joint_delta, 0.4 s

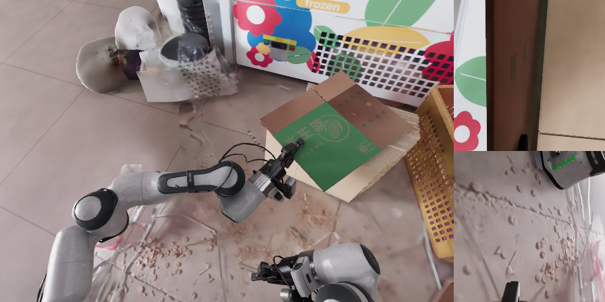R joints 27 -89 -88 -171 -36 97 -156, 197 -205 211, -13 78 -61, 24 62 75, 0. L joints 14 88 -84 -95 -165 139 -20, 615 -357 337, 73 -67 10, 4 -10 -99, 12. Camera 154 -207 1097, 49 12 -87, 6 -99 -10

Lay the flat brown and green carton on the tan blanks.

R500500500500500500500499 L492505505512502512507508
